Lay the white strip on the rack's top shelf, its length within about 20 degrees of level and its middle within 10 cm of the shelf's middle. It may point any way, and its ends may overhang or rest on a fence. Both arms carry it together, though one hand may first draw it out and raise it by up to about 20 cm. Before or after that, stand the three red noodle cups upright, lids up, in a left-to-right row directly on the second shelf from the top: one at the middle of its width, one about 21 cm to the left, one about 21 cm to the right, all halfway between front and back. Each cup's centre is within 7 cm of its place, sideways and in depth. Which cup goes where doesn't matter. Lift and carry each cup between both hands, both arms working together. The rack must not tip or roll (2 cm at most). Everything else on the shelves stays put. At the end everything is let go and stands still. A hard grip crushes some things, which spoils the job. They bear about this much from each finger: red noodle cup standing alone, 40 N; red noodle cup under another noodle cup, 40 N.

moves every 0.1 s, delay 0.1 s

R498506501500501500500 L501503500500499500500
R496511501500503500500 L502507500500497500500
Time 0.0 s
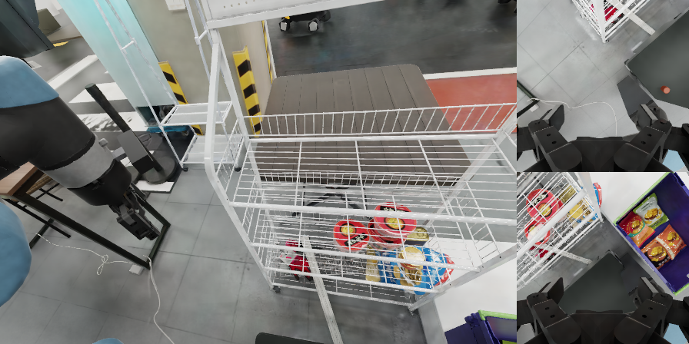C549 R599591269500600501563501422085 L426592301497600499563501422085

R493517502500504500500 L503510500501496500500
R492521502500505500500 L504513500501495500500
R491523502500505500500 L504514499501494501500
R490525502500506500500 L504515499501494501500
R490525502500506500500 L504515499500494501500
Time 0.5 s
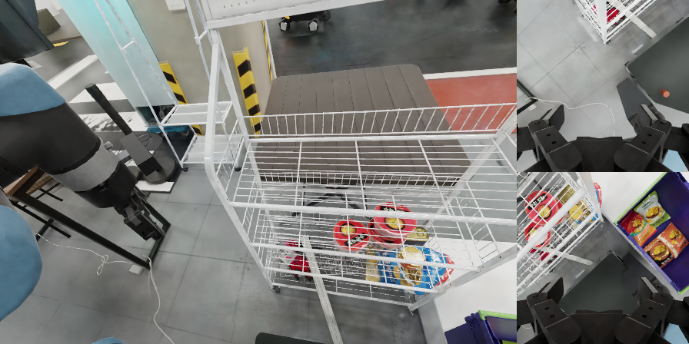C549 R598595270501600502560501420085 L427594301497600500566502425085

R490525502500506500500 L504515499500494501500
R490525502500506500500 L504515499500494501500
R490525502500505500500 L504515499500494501500
R490526502499505500500 L504515499501494501500
R490526501499505500500 L504515499501495501500
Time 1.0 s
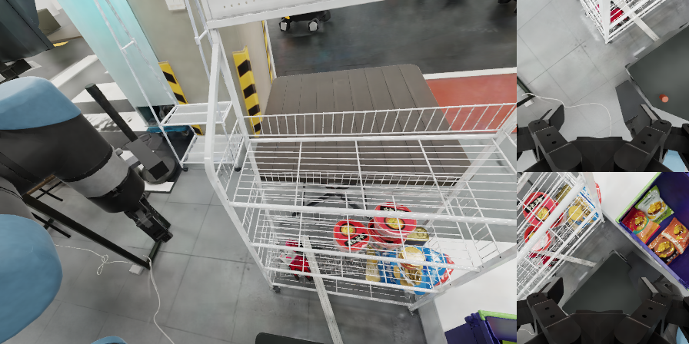C549 R595602271501600502555501416085 L428598301497600500571503430085

R490526501499506500500 L504515499501495501500
R490526501500506500500 L504515499501495500500
R490526501500506500500 L504516499501494500500
R490526502500506500500 L504516499500494500500
R490526502500506500500 L504516499500494501500
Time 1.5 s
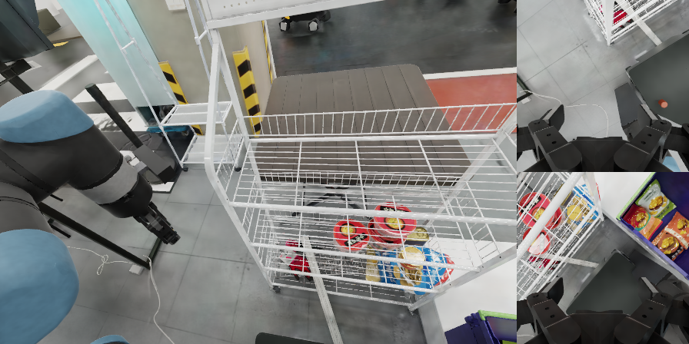C549 R592609271501600502550501413085 L429602301496600502575504434085

R490526502500506500500 L504516499500494501500
R490526501500506500500 L504515499501494501500
R490526501500506500500 L504515498501494501500
R490526501499506500500 L504515498501494501500
R490526501499506500500 L504516498501494501500
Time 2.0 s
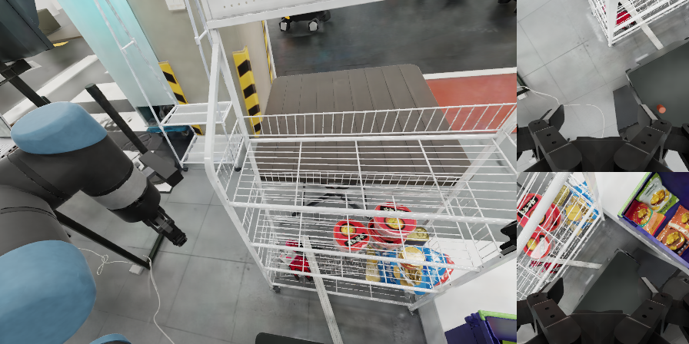C549 R590616272502600503544502410085 L431606301496600502579504439085

R490526501499505500500 L504516499501494501500
R490526501500505500500 L504516499500494501500
R490527501500505500500 L504516499500494501500
R490527501500506500500 L504515499500494501500
R490527501500506500500 L504516499501494501500
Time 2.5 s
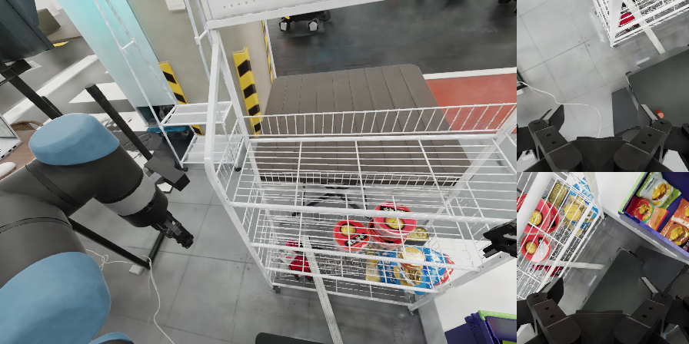C549 R587622273502600503539502408085 L432610301495600503583505444085

R490527501499506500500 L504516499501494501500
R490527501499506500500 L504516499501494500500
R490527501499506501500 L504516499501494500500
R490527501499506501500 L504516499501494500500
R491526501500505500500 L504515499500495501500
